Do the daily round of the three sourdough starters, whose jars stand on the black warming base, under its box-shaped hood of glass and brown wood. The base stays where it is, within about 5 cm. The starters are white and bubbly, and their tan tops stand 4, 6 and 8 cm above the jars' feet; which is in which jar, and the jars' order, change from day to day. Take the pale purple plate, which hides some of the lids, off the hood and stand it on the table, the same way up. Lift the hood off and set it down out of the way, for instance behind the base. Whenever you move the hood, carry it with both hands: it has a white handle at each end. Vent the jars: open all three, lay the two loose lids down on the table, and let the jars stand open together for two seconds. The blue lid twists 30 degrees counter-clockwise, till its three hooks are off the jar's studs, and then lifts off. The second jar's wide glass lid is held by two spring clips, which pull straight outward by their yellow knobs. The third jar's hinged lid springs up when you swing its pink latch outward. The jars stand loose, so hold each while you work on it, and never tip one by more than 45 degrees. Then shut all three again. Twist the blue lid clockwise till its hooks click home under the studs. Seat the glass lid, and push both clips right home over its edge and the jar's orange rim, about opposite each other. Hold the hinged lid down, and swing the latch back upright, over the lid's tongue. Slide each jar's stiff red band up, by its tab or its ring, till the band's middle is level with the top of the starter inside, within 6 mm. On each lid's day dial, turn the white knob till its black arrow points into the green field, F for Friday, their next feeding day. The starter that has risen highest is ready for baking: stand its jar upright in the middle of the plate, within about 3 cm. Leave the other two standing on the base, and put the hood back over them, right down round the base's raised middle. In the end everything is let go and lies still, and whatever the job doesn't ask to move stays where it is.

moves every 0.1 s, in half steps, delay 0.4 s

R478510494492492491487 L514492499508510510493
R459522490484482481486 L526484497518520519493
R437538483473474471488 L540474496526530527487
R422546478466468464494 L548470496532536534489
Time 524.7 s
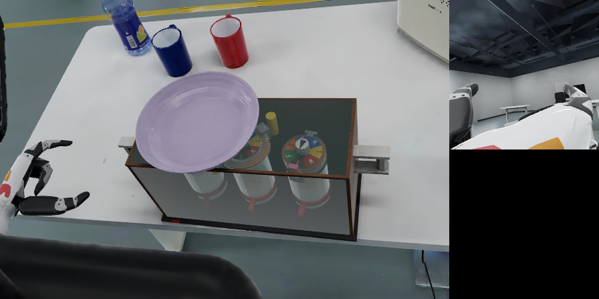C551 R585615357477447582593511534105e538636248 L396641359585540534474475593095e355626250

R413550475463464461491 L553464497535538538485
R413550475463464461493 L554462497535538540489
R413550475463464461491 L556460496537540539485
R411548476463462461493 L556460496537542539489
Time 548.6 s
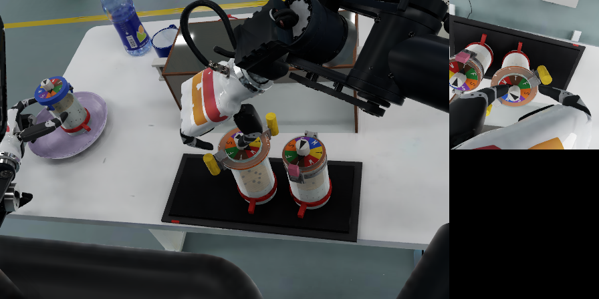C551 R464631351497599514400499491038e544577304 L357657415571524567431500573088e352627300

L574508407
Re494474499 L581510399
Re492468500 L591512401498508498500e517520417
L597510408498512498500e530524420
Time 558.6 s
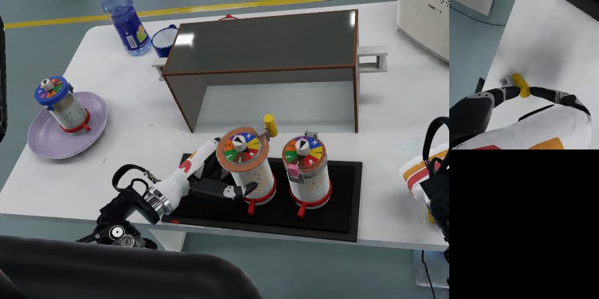C551 R539672339516599505477499597011e565577275 L470660360596524483517499598065e372641294

R503504495 L498506500
R503504495 L498506500
R505504495 L498506500
R505504495 L498506500
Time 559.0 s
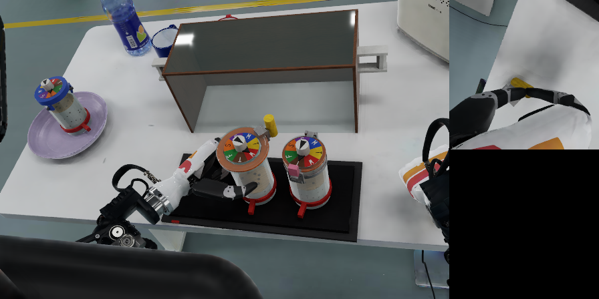C551 R539672338516599505476499597000e565577275 L470660360596524483517499598065e372641294

R503504495 L498506500
R503504495 L498506500
R505504495 L498506500
R508502490 L498506500
R512502487 L498506500
R513502485 L498506500
R511502485 L498506500
R511502483 L498506500
R513502483 L498506500
R511488485500500498514 L498506500
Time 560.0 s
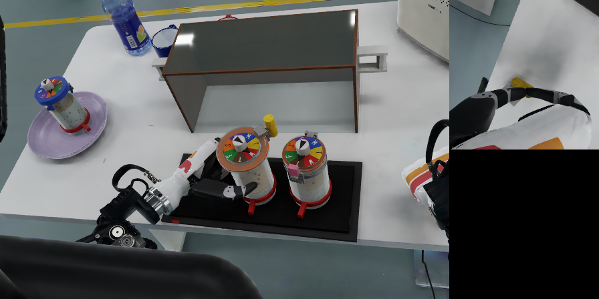C551 R540672337516599505476499597000e566577274 L470660360596524483517499598065e372641294

R508476490500500498509 L498506500
R502462500500500500526e507488468 L498506500
R501458504500500500525e505488466 L498506500
R503476503502502500514 L498506500
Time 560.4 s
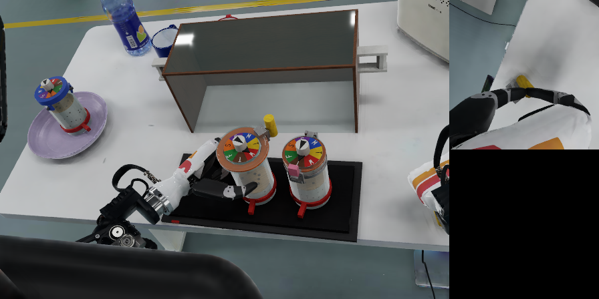C551 R542672334517599504477500597001e566575271 L470660360596524483517499598065e372641294

R501490504502500500506 L498506500
R498496502 L498506500
R500496502 L498506500
R501496504 L498506500
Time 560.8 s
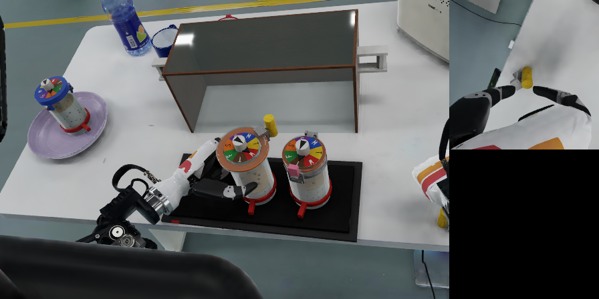C551 R542665334517598503477501597023e567573266 L470660360596524483517499598065e372641294

R501496504 L498506500
R501498504 L498506500
L498506500
L498506500
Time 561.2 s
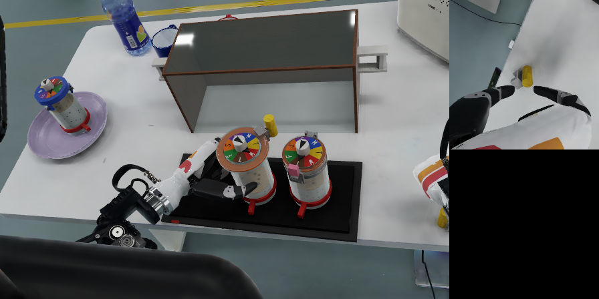C551 R542665334517598504476500597024e567573266 L470660360596524483517499598065e372640295

L498506500
L498506500
R481486508500488500500 L493496504498510502490
R462474514500476500500 L487488505498520502490
R438456525502462502500 L475488509502532500490
R421446533500450500500 L472490512504540499490
R410436539502446500500 L470492521504544499490
R407432544502446500500 L472490520504544499490
R407432544502452500500 L476490519504538499490
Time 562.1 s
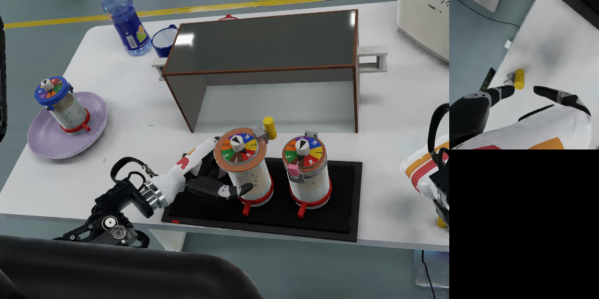C551 R535661336516599506460500592024e567571267 L468660359592524469532502595065e370638300

R405432545504456499500e484494548 L479492519502534500490
R400436542502456500500e478498558 L487500517502524500490
R398442542500456500500 L495508515502512500490
R395456543500450500500 L501508506
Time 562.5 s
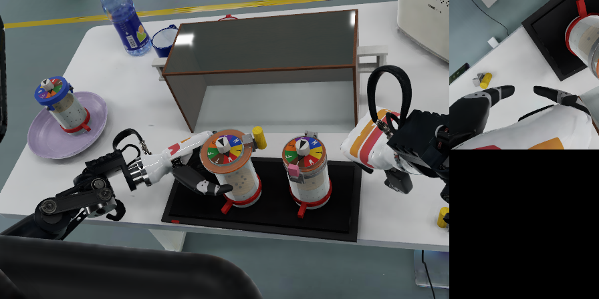C551 R516647344512599512428500570024e564567273 L462660361578524442560501580065e369631312

R391466544502444500500 L502506502
R402478539502448500500 L502506498
R413486535500452500500 L500508498
R438494525500464500500 L500506498
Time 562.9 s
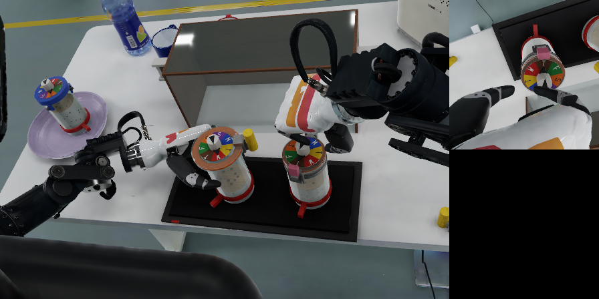C551 R495636352507599515409500542024e558566286 L460660363570524433569499572065e373627320

R455496518502476500500 L500506498
R477498509500488500500 L500506498
R490498502 L500506498
R498500500 L500506498
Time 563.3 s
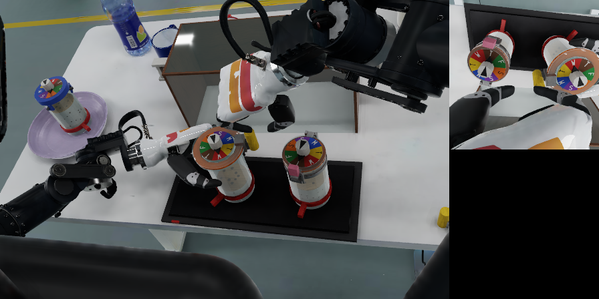C551 R477633359502599517400500508024e547566299 L460660363570524433569499572065e374627320

L500506498
L500506498
L500506498
L500506498
